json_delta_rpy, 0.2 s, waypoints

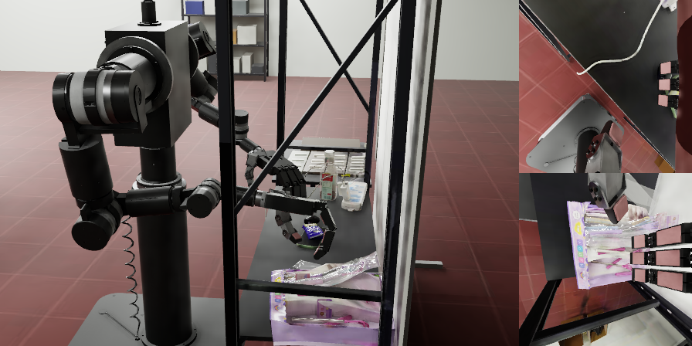R 495 -302 175, 54 55 -64, 61 -78 -15, 58, tips -26 92 160, -23 150 177, -29 173 153, -26 192 125. L 330 293 74, -28 -88 -37, -86 7 50, 106, tips -31 -94 162, 29 -206 205, 25 -228 177, 24 -246 145. Camera 518 -1775 925, -10 93 -34, 99 10 0

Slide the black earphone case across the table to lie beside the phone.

{"right": {"position": {"x": -35.1, "y": 40.7, "z": 13.1}, "rotation": {"roll": -0.1, "pitch": -0.5, "yaw": 5.0}, "grip": 0.58, "thumb": {"thumb_x": -1.3, "thumb_y": -0.6, "thumb_z": 0.6}, "index": {"index_x": 6.2, "index_y": 8.4, "index_z": 7.5}, "middle": {"middle_x": 6.1, "middle_y": 9.2, "middle_z": 7.5}, "ring": {"ring_x": 5.9, "ring_y": 9.1, "ring_z": 6.8}}, "left": {"position": {"x": -0.2, "y": 0.1, "z": 0.0}, "rotation": {"roll": 0.0, "pitch": -0.1, "yaw": -0.1}, "thumb": {"thumb_x": 0.4, "thumb_y": -0.4, "thumb_z": -0.6}, "index": {"index_x": 0.1, "index_y": 0.1, "index_z": -0.1}, "middle": {"middle_x": 0.0, "middle_y": 0.2, "middle_z": -0.1}, "ring": {"ring_x": 0.1, "ring_y": 0.3, "ring_z": -0.2}}}
